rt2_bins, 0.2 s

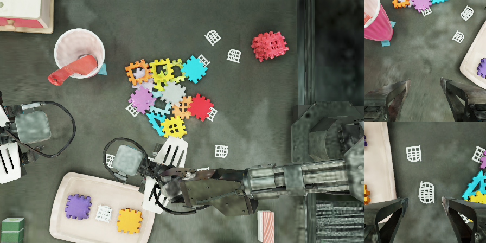R -53 -32 51, 9 29 -95, 93 -36 -2, 51. L 20 204 105, 11 -37 -92, -95 -30 1, 51. Camera 13 3 840, 4 -13 -99, 0 -99 13

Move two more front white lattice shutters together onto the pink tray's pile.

0 129 130 114 128 128 128 2 128 128 128 128 128 128 0
